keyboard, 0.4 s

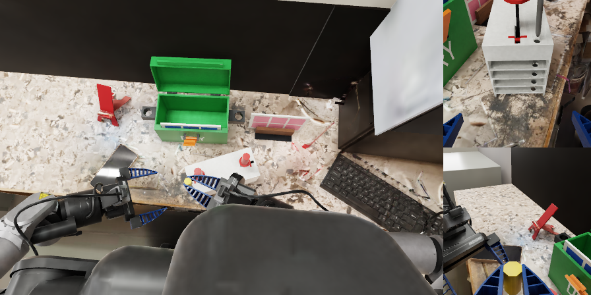R -70 671 94, -87 24 42, 44 1 90, 15. L -181 822 92, 87 41 27, 30 -1 -95, 102. Camera 914, 0 97 26, 100 0 0

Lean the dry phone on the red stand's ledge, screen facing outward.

R> d5 r1 k1 x15
